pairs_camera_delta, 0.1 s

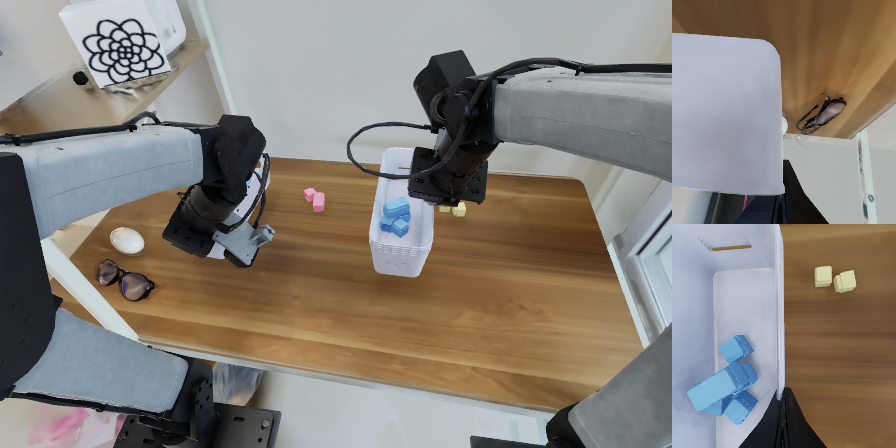R 154 -41 598, 0 32 95, 98 19 -7, 1. L -236 18 603, -53 34 77, -26 81 -53, 1. Camera 550, -7 -68 -73

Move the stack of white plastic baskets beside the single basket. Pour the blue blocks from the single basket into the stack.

R: position x=-41 y=+9 z=+20 rotation rx=+0.6 ry=+5.4 rz=+2.9 grip=-1 | L: position x=+0 y=+0 z=+0 grip=-1
